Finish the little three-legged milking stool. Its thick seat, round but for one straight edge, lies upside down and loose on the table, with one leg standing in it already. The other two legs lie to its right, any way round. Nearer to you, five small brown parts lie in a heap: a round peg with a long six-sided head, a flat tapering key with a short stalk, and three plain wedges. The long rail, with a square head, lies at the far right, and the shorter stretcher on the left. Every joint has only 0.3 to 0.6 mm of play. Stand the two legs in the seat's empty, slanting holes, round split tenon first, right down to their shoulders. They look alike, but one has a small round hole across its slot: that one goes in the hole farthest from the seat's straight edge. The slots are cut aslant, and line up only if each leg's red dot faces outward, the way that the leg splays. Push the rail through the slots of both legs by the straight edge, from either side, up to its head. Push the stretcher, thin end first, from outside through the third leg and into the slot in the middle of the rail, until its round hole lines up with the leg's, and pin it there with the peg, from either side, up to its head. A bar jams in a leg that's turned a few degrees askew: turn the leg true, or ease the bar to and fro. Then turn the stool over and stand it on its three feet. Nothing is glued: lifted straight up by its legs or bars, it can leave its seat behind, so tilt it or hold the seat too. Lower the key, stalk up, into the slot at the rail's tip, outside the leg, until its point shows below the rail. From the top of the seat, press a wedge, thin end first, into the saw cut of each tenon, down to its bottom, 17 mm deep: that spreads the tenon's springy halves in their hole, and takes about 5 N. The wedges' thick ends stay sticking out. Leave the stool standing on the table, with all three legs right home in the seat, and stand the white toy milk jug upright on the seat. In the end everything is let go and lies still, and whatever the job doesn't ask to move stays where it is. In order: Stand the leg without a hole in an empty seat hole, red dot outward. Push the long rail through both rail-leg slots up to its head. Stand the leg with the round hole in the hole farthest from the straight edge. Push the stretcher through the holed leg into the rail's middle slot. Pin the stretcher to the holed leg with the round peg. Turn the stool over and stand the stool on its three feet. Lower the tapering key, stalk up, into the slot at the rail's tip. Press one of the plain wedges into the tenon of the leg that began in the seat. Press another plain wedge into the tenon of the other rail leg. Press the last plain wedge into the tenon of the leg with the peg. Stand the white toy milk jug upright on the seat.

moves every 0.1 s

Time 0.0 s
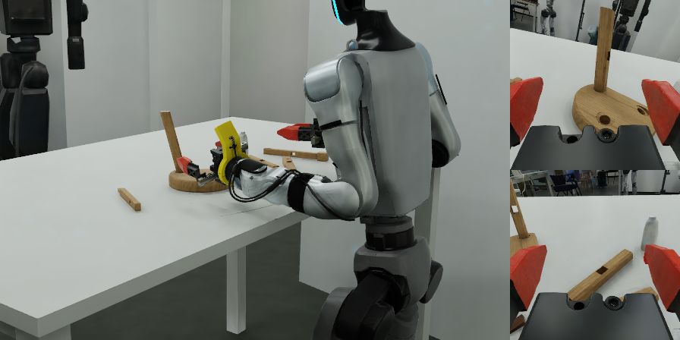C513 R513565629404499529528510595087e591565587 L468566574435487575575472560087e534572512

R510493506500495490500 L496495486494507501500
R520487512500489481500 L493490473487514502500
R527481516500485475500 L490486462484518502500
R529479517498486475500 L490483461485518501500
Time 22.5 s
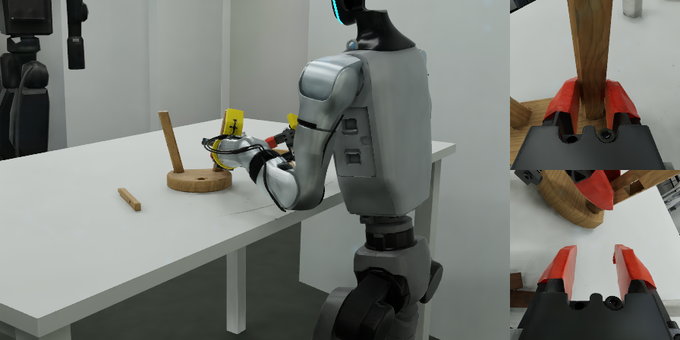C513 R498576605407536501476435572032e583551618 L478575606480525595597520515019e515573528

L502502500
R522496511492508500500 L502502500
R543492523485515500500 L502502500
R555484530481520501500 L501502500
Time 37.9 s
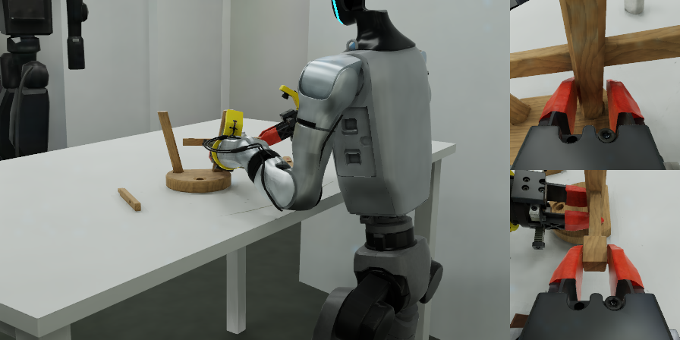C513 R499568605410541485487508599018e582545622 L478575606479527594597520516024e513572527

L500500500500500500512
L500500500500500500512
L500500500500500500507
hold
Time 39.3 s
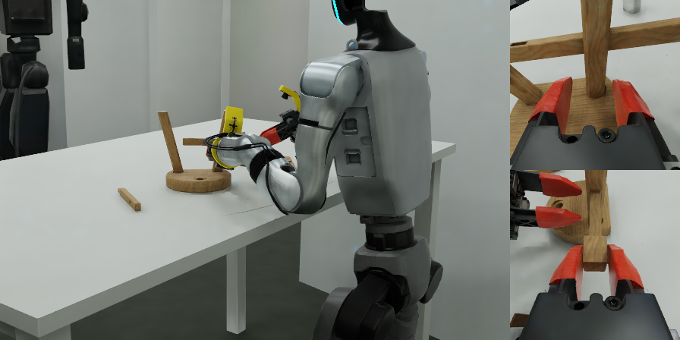C513 R499569605410542485487508599018e582545622 L476572598481527594598515516035e514572522

L462483474504500474505
L460486472504499471505
L462494480503499474500
L465501488503500477500
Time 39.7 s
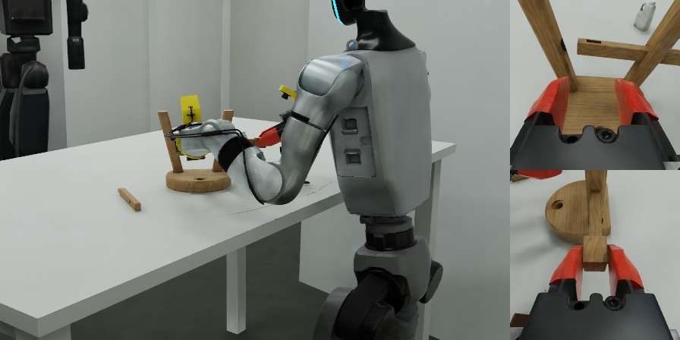C513 R499569605410542485487508599018e582545622 L463567591488527596598486516039e504568524

L471519506502500485500
L475532519501500491500
L486527517500500497500
L494516508
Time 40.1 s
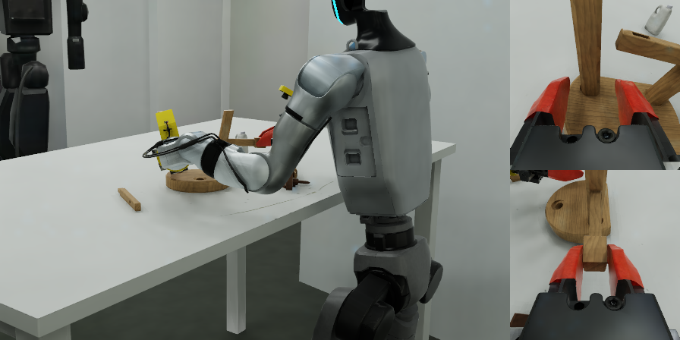C513 R499569605410542485488508599018e582545622 L456575596491527596596475516039e499565529

L499504500
hold
hold
hold
L499501506500501501500
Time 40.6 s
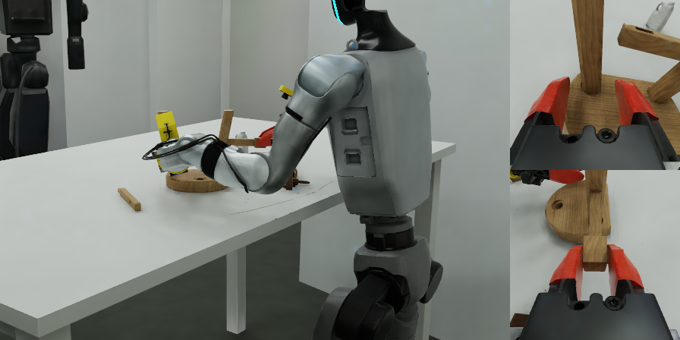C513 R499569605410542485488508599018e582545622 L456576596491527596596476515039e499565530

L499502510501502501500
L499503512
L500504511501503500500
L500502507
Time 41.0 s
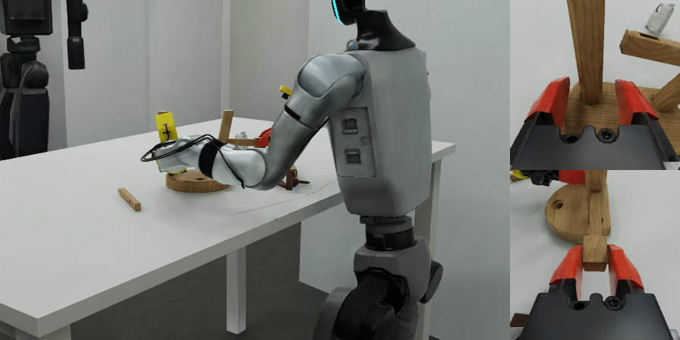C513 R499569605410542485488508599018e582545622 L455576599493526596596476513039e498564532

L500502506
L501502507
L500501509
L500501507
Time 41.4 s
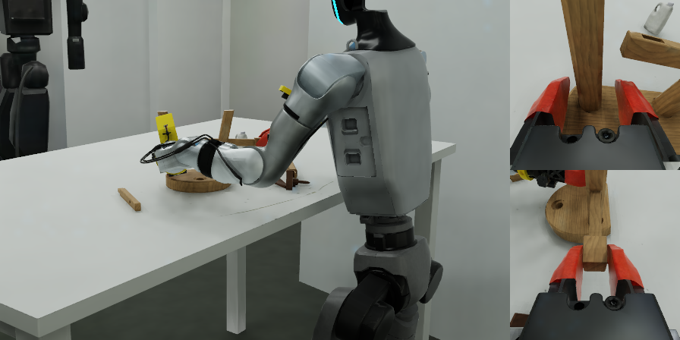C513 R499569605410542485488508599018e582545622 L456577602495525597596476512039e498563534

L499500504500499501461
L500500502500500501461
L500499501500500500475
L500499501500500500482
